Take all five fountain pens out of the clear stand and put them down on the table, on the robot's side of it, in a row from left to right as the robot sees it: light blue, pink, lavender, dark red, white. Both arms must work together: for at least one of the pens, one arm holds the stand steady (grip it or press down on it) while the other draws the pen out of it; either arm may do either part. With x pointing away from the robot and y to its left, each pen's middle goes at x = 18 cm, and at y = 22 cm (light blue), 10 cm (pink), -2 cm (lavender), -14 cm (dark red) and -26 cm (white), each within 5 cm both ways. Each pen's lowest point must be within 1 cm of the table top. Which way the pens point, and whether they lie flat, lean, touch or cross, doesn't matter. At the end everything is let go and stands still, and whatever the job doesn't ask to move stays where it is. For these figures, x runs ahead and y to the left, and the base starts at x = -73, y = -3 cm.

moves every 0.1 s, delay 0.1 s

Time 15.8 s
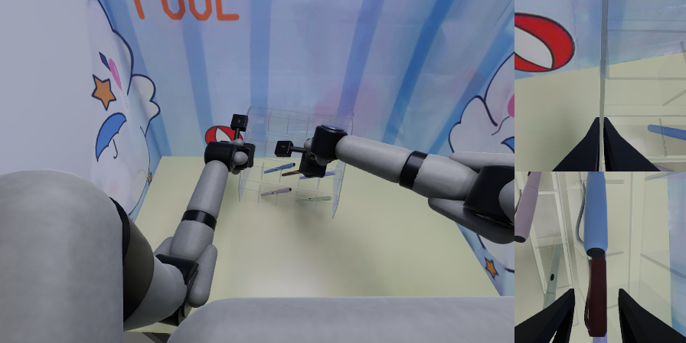C546 R540639387500593536526465590022e582564301 L490636405518563575598499478003e468597287

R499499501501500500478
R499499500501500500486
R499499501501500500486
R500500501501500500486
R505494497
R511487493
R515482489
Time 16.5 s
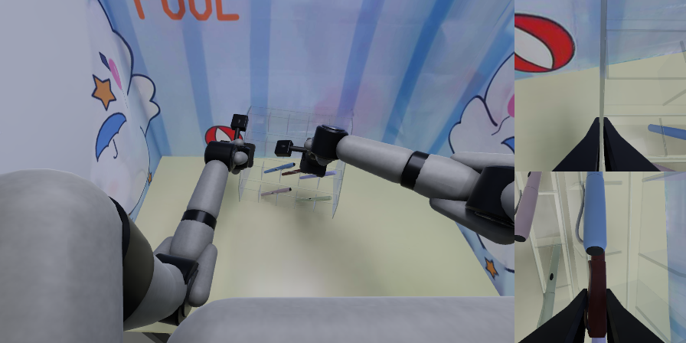C546 R540637386499593537526464590015e585563300 L490636405518563575597499478003e468597287

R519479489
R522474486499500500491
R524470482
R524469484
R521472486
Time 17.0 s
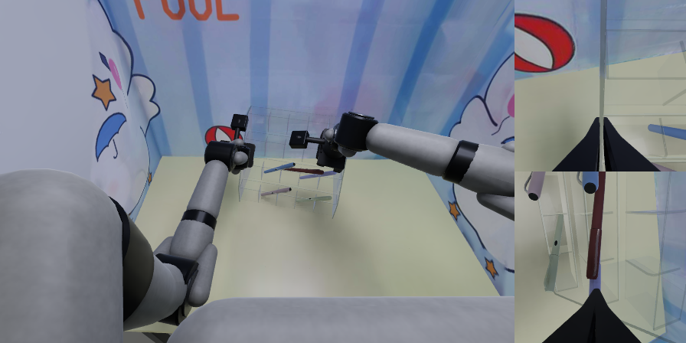C546 R550622379498592538526464589000e595556295 L490636405518563575597499478003e468597287

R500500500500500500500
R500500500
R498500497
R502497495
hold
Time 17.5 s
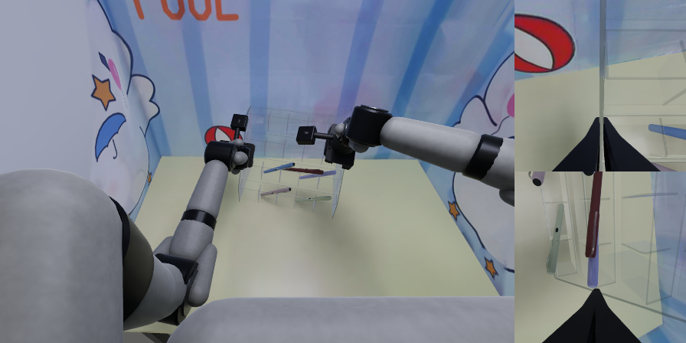C546 R552621378499592538526464589000e598553294 L490636405517563575597500478003e468597287

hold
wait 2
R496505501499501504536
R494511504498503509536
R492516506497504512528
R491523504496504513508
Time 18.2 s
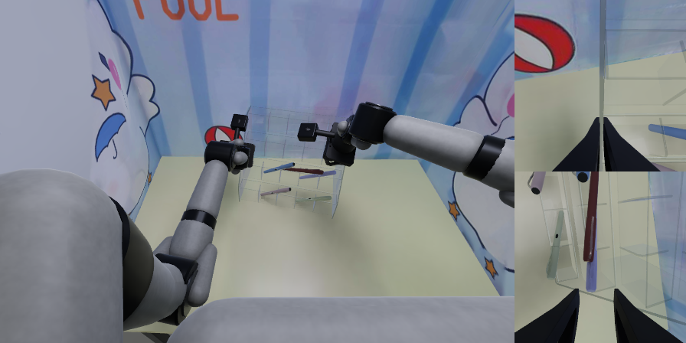C546 R550622380491593537532468589035e598556293 L490636405517563575597500478003e468597287

R491526505497504511500
R491527507497504509500
R491527507498502505500
R491524507
R493520507
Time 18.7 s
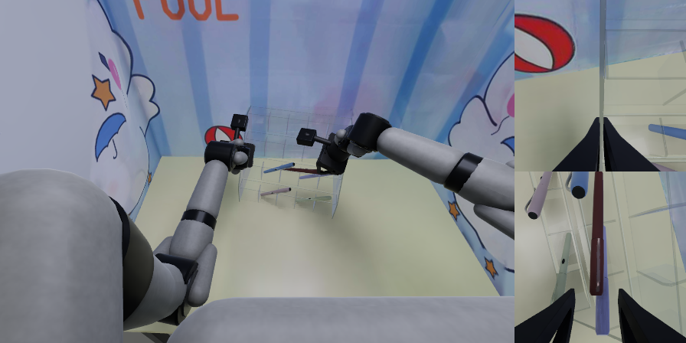C546 R547634383481592534540476589035e594564294 L490636405517563575597500478003e468597287

R494518507
R497513506
R497508504
R499503502501500501465
R500501501501500501465
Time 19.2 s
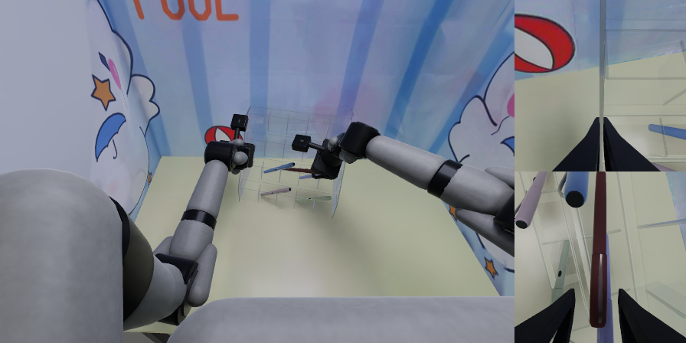C546 R545639385481592534539476589022e591567295 L490636405517563575597500478003e468597287

R500501500500500500479
R501502500500500500489
R500502500500500500489
R500501500500500500489
R505495497
R510488494
R516483491
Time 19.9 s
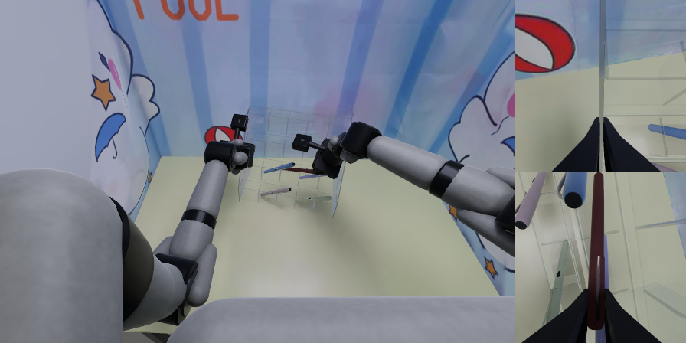C546 R546637384480592534539475589012e593566294 L490636405517563575597500478003e468597287

R517481491
R522474490
R525467489
R526465490
R524468490
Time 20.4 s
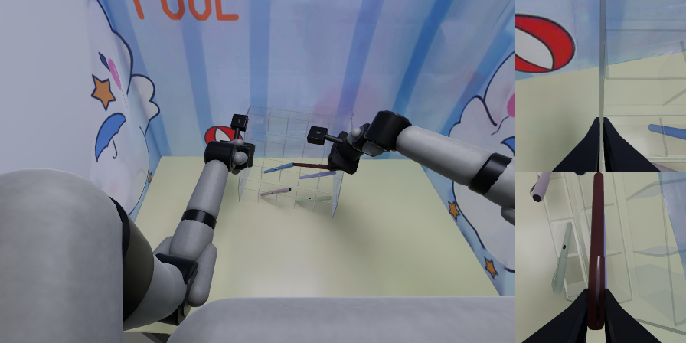C546 R555625379480592534539475589012e602560289 L490636405517563575597500478003e468597287

R514482493
R507493498
R502499498
hold
R499500498
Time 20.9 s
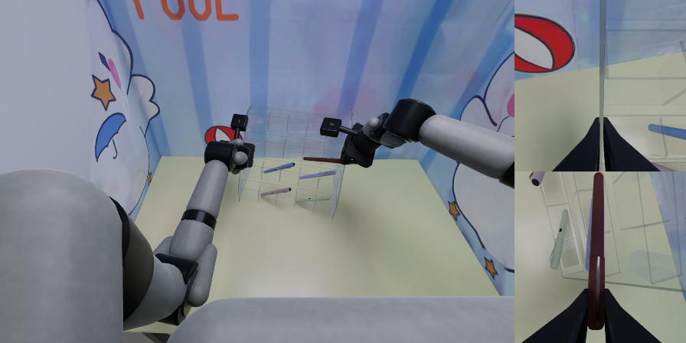C546 R559620378481592535540475588012e606555286 L490636405517563575597500478003e468597287

R498499499
hold
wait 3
R503504484500504503490
R505510469501507506490
R512521456501510508490
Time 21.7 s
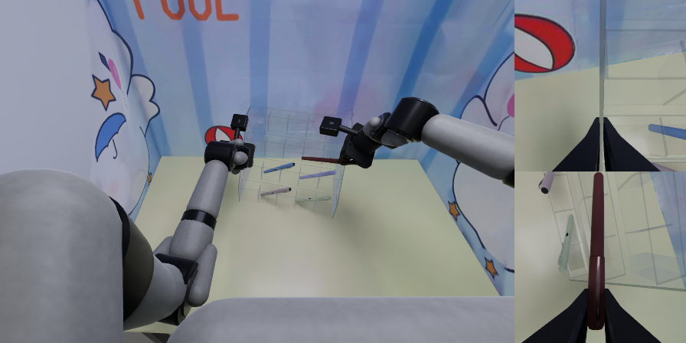C546 R557618373476590537544476587012e609556282 L490636405517563575597500478003e468597287

R517530447499512508490
R517533446499512508490
R515533449499511509490
R514538452500512509490
R514541455500512509490
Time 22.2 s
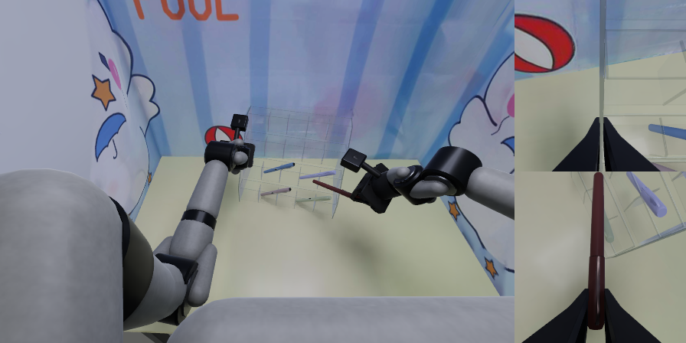C546 R563632349469585543564485575012e618559264 L490636405517563575597500478003e468597287

R513547459499511509490e507492481
R514548465500511508490e503499486
R515550472501512508490
R515554473500512508490
R510551475499510506490
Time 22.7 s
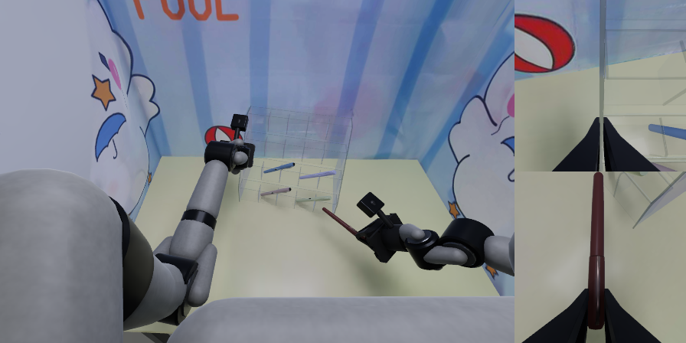C546 R568656333464578551580497561012e620562254 L490636405517563575597500478003e468597287

R506544480500508505490
R503533489501505504490
R503529493500503502490
R500522496
R499518498
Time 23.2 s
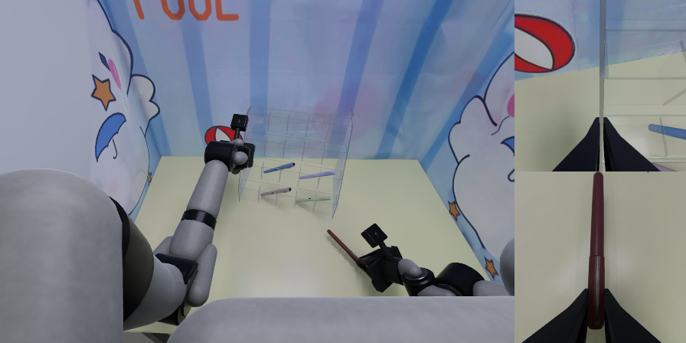C546 R569669328464577553583501556012e617571249 L490636405517563575597500478003e468597287

R500512499
R501508499
R501504500501500500525
R502503500501500500525
R502503499501500500520
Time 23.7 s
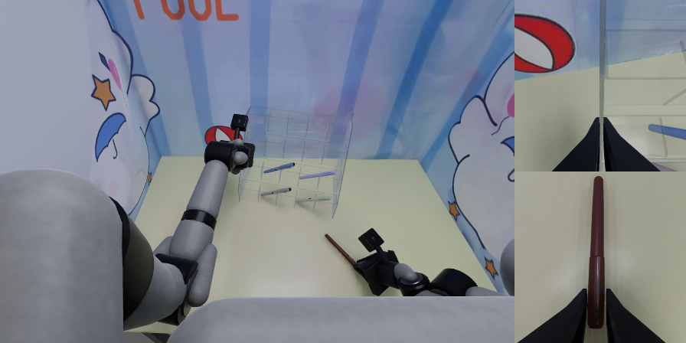C546 R568672328463576553583501556033e615575248 L490636405517563575597500478003e468597287

R502503499
R502502499
R502502499
R502502499
hold
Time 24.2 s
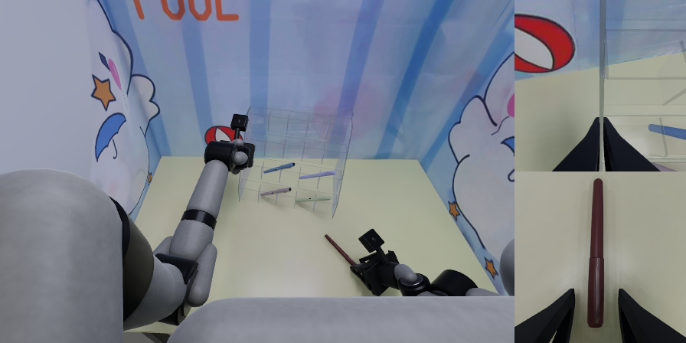C546 R569673328463576553583501556035e615574248 L490636405517563575597500478003e468597287

hold
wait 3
R501484498499499498500
R502468496499498496500
R498460508499493490500
R496461522499488484500
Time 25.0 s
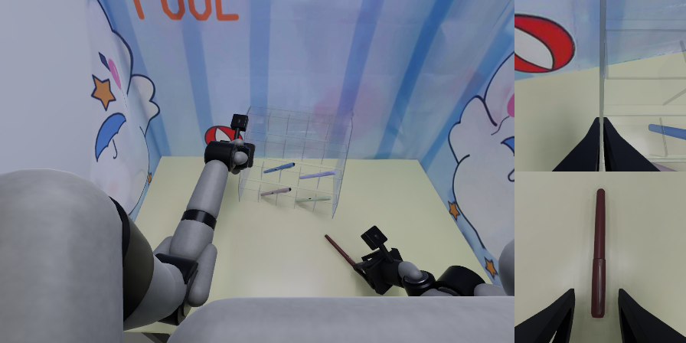C546 R570665328466579551581497559035e617570251 L490636405517563575597500478003e468597287

R488464532500486483500
R482468536499486484500
R478473537499486484500
R477472540500485484500
R477473542500486484500
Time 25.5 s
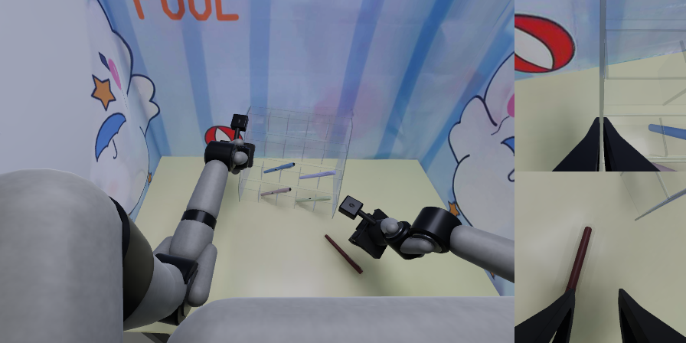C546 R562651344480589541558477578035e614569263 L490636405517563575597500478003e468597287

R480476544500486484500
R480478545500486484500
R480479545500487484500
R483482539500489486500
R485485532500491489500
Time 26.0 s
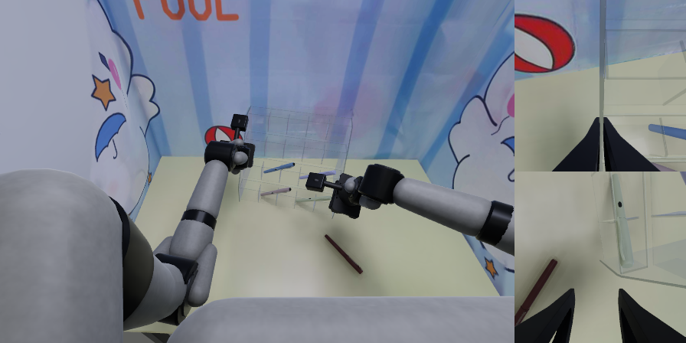C546 R554644363496593536530467589035e604567282 L490636405517563575597500478003e468597287

R493491517500496494500
R498495506
hold
R502500498
R502500498
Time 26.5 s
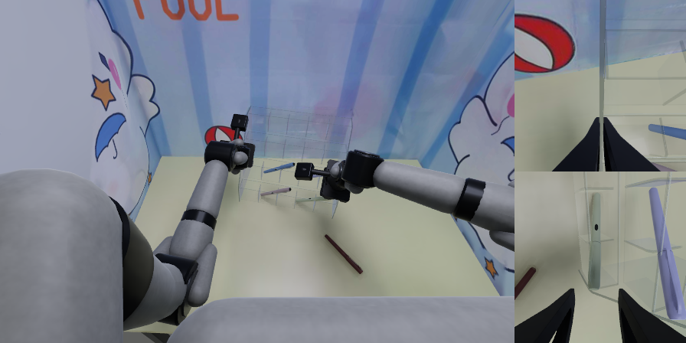C546 R551642368499593536525465590035e599565289 L490636405517563575597500478003e468597287

hold
hold
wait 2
R501508503
R501517506
R501522509
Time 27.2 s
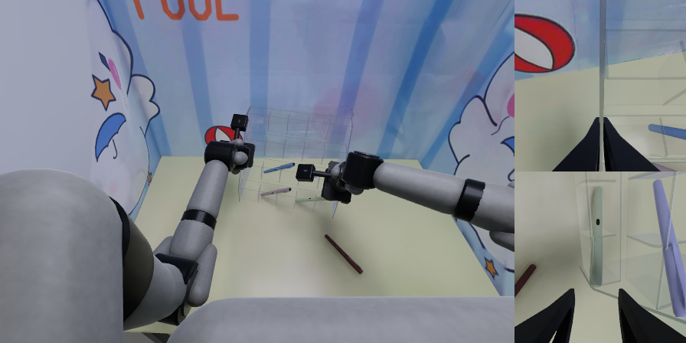C546 R554645368502594535526466590035e598566289 L490636405517563575597500478003e468597287

R495522508
R496517509
R497513510
R497508508
R496505506
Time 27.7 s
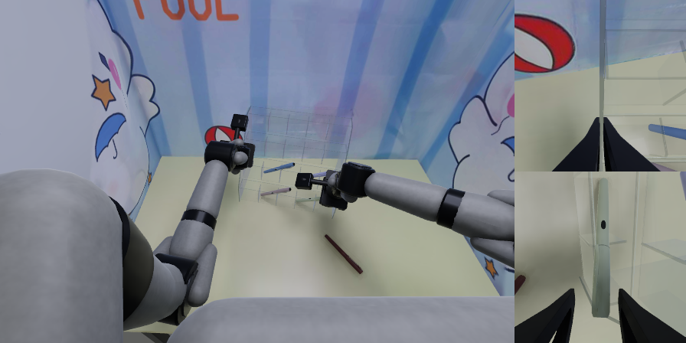C546 R554654370501594534525467591035e594570290 L490636405517563575597500478003e468597287

R496500505502499501465
R497497504502499501465
R498497503502500501479
R497499501500500501488
R497500501500500501488
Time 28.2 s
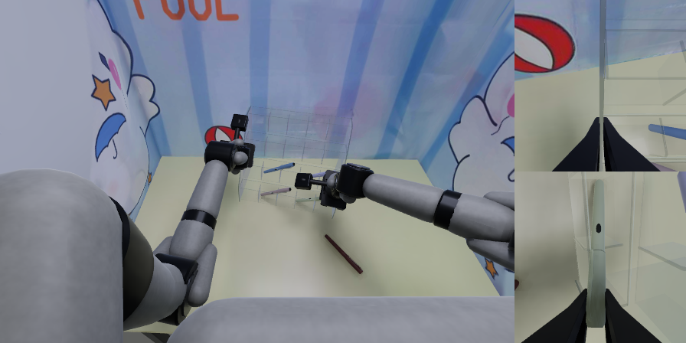C546 R554654371501594535525465590013e595570289 L490636405517563575597500478003e468597287

R497499501500500501488
R497499501
hold
R504493497
R509486493
R513480490
R518479489
R523472488
R525466486
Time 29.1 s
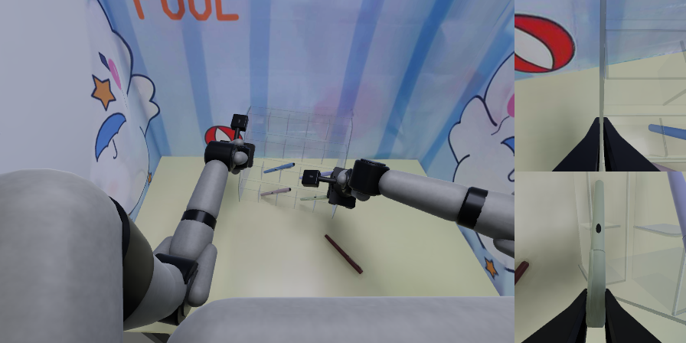C546 R558646366499594535526466590013e601564286 L490636405517563575597500478003e468597287

R524466487
R522470488
R514483492
R507493498
R502499499
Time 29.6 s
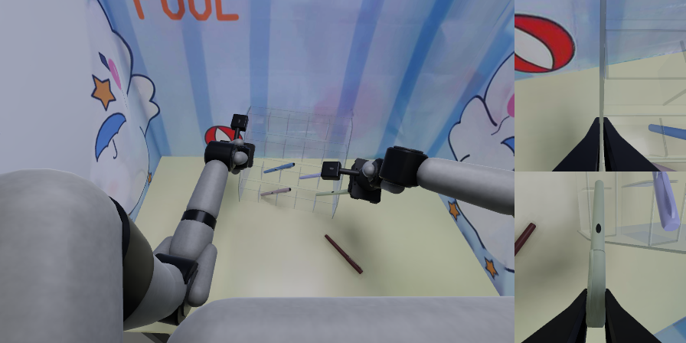C546 R566635362500593536526465590013e610555280 L490636405517563575597500478003e468597287

hold
hold
R508500486501504505490 L500500500500500500538
R516502473503508510490 L500500499500500500538
R529510462504513513490 L500500500500500500528
R532517455502514515490 L500500500500500500508
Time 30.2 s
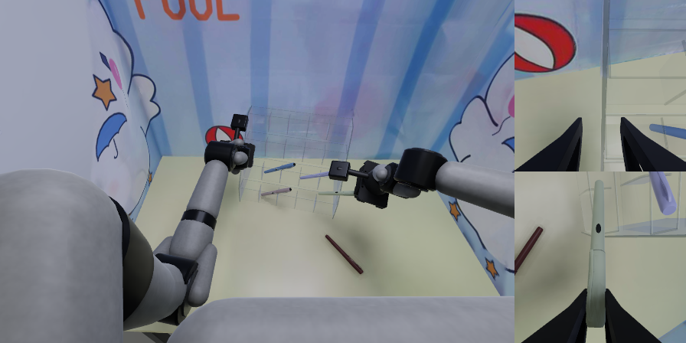C546 R570634354491591540539466585013e615552272 L490636405517563575597500478038e467598286

R532519456503514515490 L496491488
R533518461504515514490 L492482476
R531521465503515514490 L474490468501497500500
R530523469503515515490 L461507463501496500500
R531528475504515515490 L451520463500494500500
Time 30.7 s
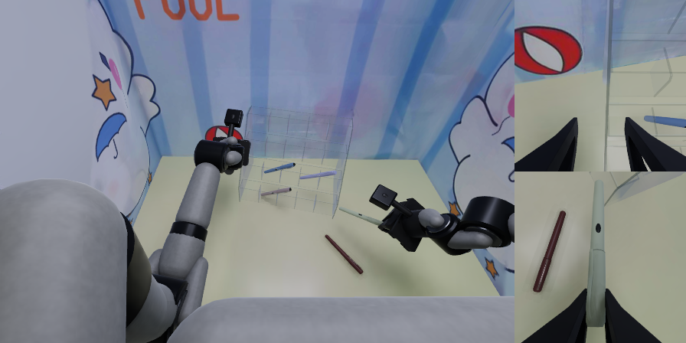C546 R581642337475582551568477570013e621544259 L483628396516559579598500480039e462602277

R532535475503515514490 L448523466501494500500
R528538480503515515490 L453519470502496499500
R525539483503515516490 L453518470502496499500
R520539486503513514490 L454517470502495500500
R512536488502510513490 L457516471503496499500
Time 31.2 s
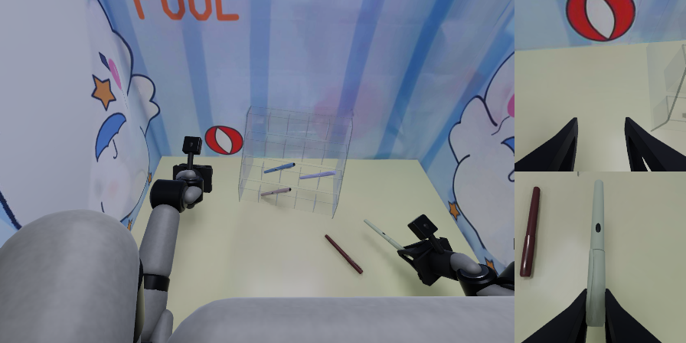C546 R595660328469572562587494549013e621551255 L456637382507557582600501491039e455608259

R507529494502507508490 L467514476502497499500
R504525496501504504490 L474511481501497500500
R499519499501501503490 L490504491
R499515500 L499500498
R500510501 L501497501
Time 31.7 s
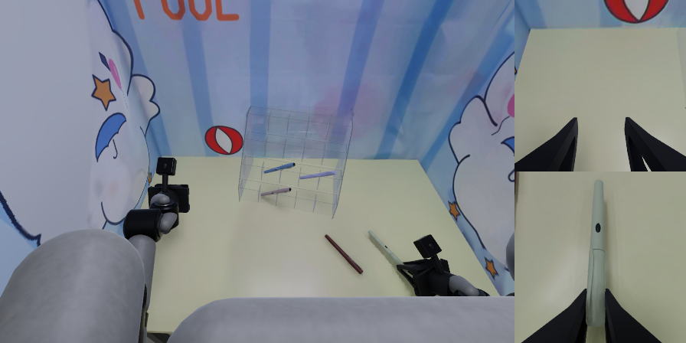C546 R597672326468569565590502543013e619563252 L445642374504555583600500495039e453609249

R500506500 L501497501
R500503500501500500525 L500498501
R501502500501500499525 L500498501
R501501500501500499520
hold
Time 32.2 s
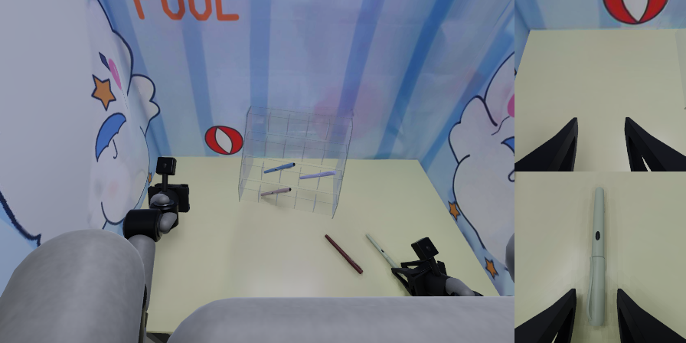C546 R597673326467568565590502543036e618566252 L445642374504555583600500495039e453609249

hold
R502501500
hold
hold
hold
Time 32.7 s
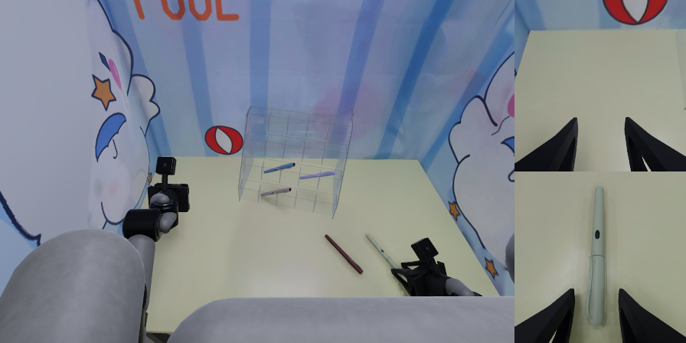C546 R597673326468568566590501543036e619564252 L445642374504555583600500495039e453609249

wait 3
R501483498499498498500
R502467495499497496500
R494458506498493492500
R488457520497490488500
R478458530497488487500
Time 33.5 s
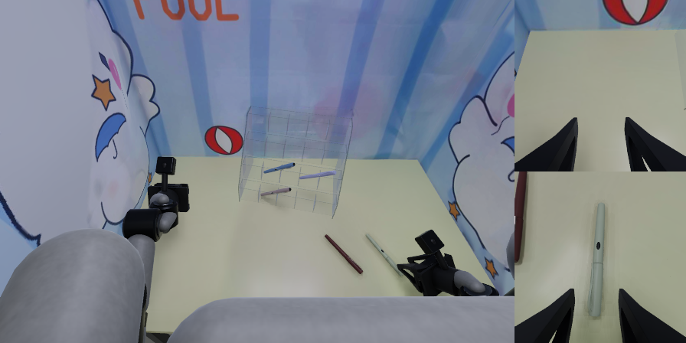C546 R594658330470574561585492552036e621553255 L445642374504555583600500495039e453609249

R473462533497488487500
R475466533497488485500
R472464536498488486500
R467464538498487487500
R466467537496487488500
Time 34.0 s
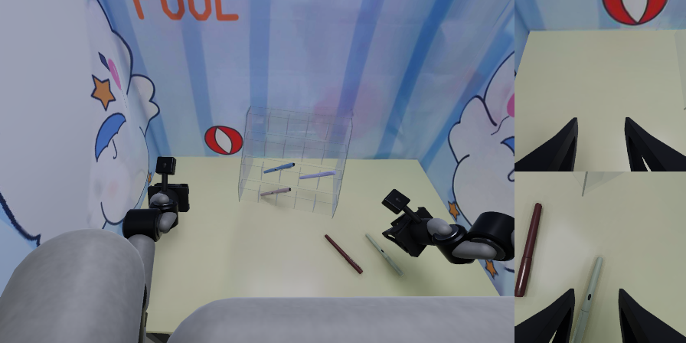C546 R584645344479584551570476568036e620549261 L445642374504555583600500495039e453609249

R464470537496487488500
R462470540497487488500
R460474540497487488500
R460478539497487488500
R464482539497489488500
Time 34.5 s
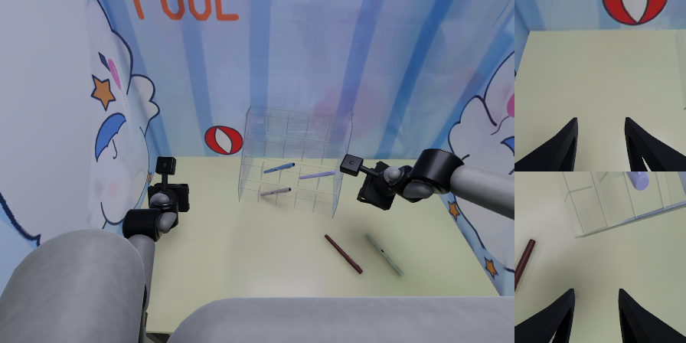C546 R568633363490590542546467583036e612557276 L445642374504555583600500495039e453609249

R463481541497489488500
R468483534497490490500
R473485527498492492500
R486492513499496496500
R496497503
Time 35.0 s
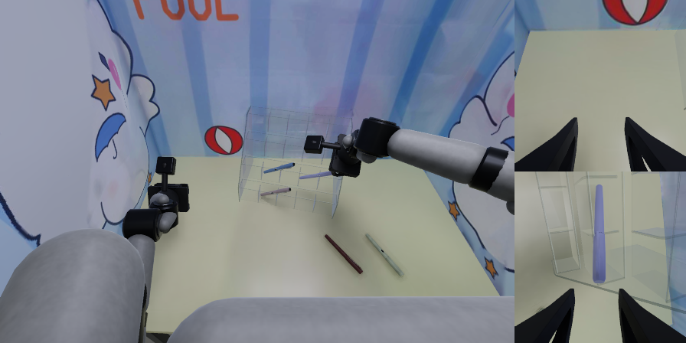C546 R555627379498592539528463589036e600556292 L445642374504555583600500495039e453609249

R500500497
R501501496
R501502496
R501502496
R501502496
R501501498
hold
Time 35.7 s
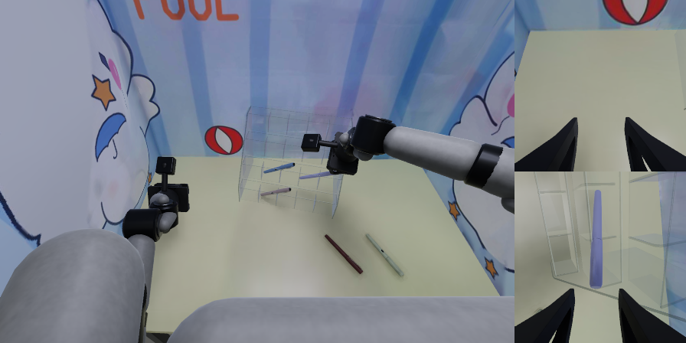C546 R555627378499593538528464589036e599556293 L445642374504555583600500495039e453609249

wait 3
R500508503
R499516506
R500521510
R495522509
R495518509
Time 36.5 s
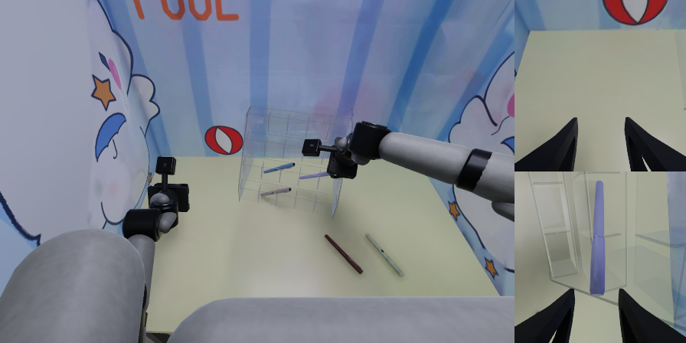C546 R556635380500593536528466590036e596558294 L445642374504555583600500495039e453609249

R496514509
R497508509
R498505507
R498500505501499500465
R499496504502499500465
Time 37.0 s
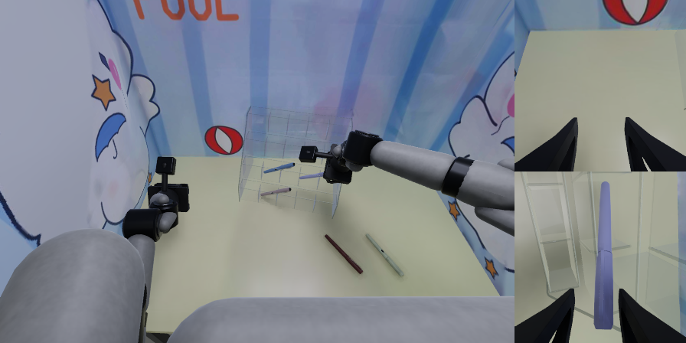C546 R556640381500593536527466590022e594561295 L445642374504555583600500495039e453609249

R498497503501500500479
R498498502501500501489
R498499502501500501489
R498499502501500501489
R498499502
R498499502
R499499502
R499498502
R499498501
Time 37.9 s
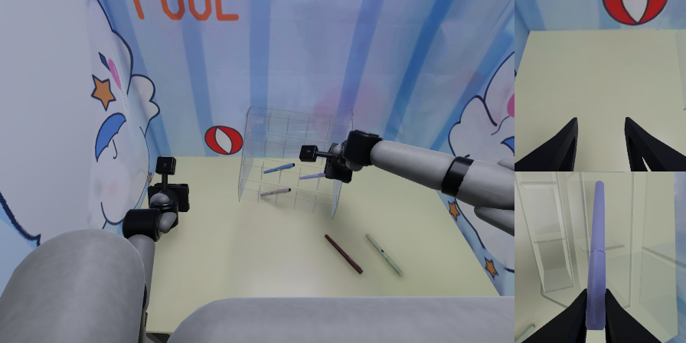C546 R556639382500593536527465590013e594561295 L445642374504555583600500495039e453609249

R499499501
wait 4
R505493497
R511487493
R514481489
R519478488
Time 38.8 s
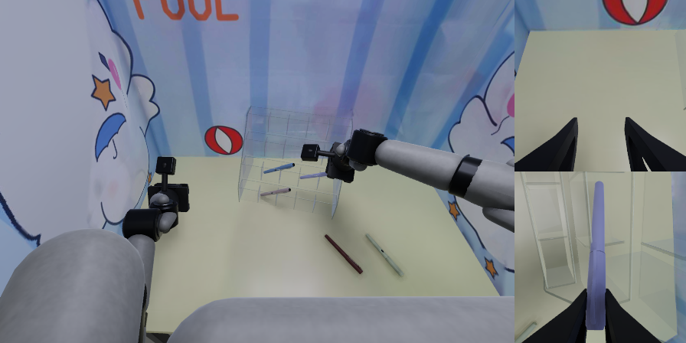C546 R557636380498593537527465590013e598558292 L445642374504555583600500495039e453609249

R523472485
R525468482
R526469483
R524473484
R515485489
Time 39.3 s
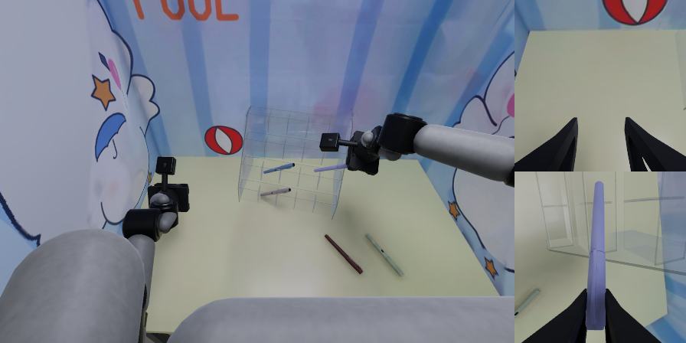C546 R567621374498592538527464589013e606549286 L445642374504555583600500495039e453609249

R507494494
R502501496
R500501496
R500501496
R500501496
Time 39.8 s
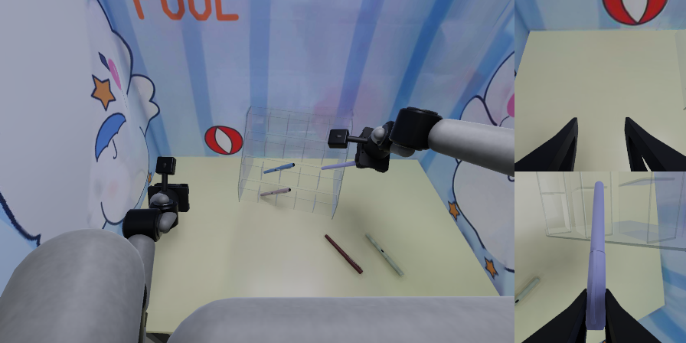C546 R569620373499593538527464589013e608546284 L445642374504555583600500495039e453609249

R500501497
R499500498
hold
hold
hold
